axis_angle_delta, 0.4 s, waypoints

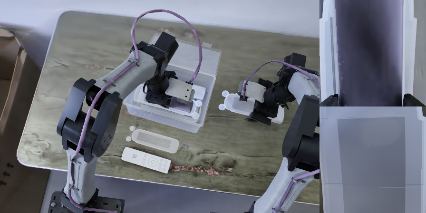R 384 -243 14, 5 31 -95, 99 -17 -1, 86. L 351 36 69, -6 -29 -95, -99 16 1, 42. Camera -13 15 949, 36 5 -93, 13 -99 0

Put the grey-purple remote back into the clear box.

right position: 0.0 0.1 -0.2; rotation: -0.82 0.56 0.13 0.6; gripper: 4.6
left position: 0.0 0.0 0.0; gripper: 5.7
